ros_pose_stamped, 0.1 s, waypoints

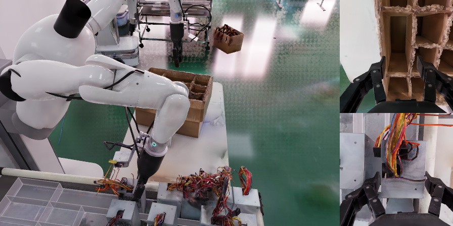R 336 -283 260, -32 -9 -94, -10 99 -6, 76. L 367 506 356, 7 1 -100, -12 -99 -1, 56. Camera 541 -732 1029, -14 75 -64, 98 18 0
right_pose: {position: {x: 0.3364, y: -0.2831, z: 0.2599}, orientation: {x: 0.046, y: -0.985, z: 0.040, w: 0.162}}
right_gripper: {position: 0.0757}
left_pose: {position: {x: 0.3667, y: 0.5062, z: 0.3559}, orientation: {x: -0.998, y: 0.061, z: -0.035, w: 0.005}}
left_gripper: {position: 0.0555}

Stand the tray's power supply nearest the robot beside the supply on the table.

right_pose: {position: {x: 0.3321, y: -0.2833, z: 0.2513}, orientation: {x: 0.047, y: -0.984, z: 0.040, w: 0.168}}
right_gripper: {position: 0.0763}
left_pose: {position: {x: 0.3663, y: 0.5064, z: 0.3561}, orientation: {x: -0.998, y: 0.058, z: -0.033, w: 0.004}}
left_gripper: {position: 0.0556}
